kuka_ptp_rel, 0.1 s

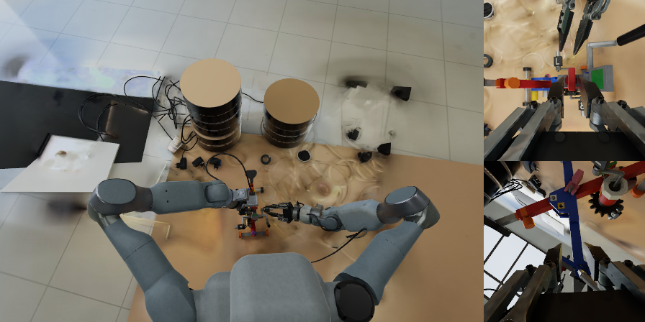R joints -157 -42 55 98 -167 -31 -29, 360 -77 259, 27 87 -40, -83 0 -56, 29. L joints -38 -54 102 -112 -70 23 12, 358 -11 311, 2 -49 -87, -100 -1 -1, 19. Camera 66 52 1517, 40 -2 -92, -5 -100 0

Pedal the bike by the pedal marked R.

R: PTP_REL {A1 -0.88, A2 -0.93, A3 0.67, A4 -0.40, A5 0.43, A6 0.58, A7 -0.25}
R: GRIP(29.8)
L: GRIP(19.9)
